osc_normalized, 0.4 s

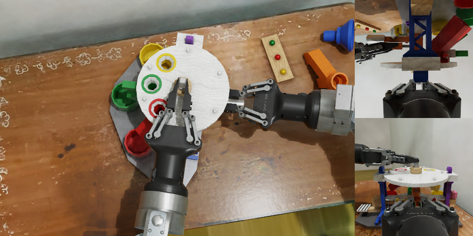R 523 -54 96, 17 97 -20, 99 -17 1, 14. L 528 0 177, 99 -14 -10, 14 99 0, 13. Camera 308 -7 864, 23 2 -97, 0 -100 -2

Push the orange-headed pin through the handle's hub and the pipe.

[0.002, 0.037, 0.000, 0.000, 0.000, 0.000, 1.00, 0.000, 0.000, 0.000, 0.000, 0.000, 0.000, 0.76]
